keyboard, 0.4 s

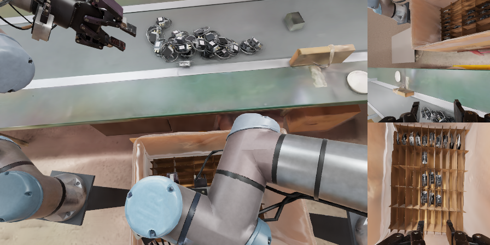R -53 580 -9, 1 100 0, 9 0 -100, 36. L -157 344 352, 71 71 4, -70 71 -4, 52. Camera 737, -6 93 36, 100 6 0

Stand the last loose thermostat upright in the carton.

R> a1 x1 L> x1
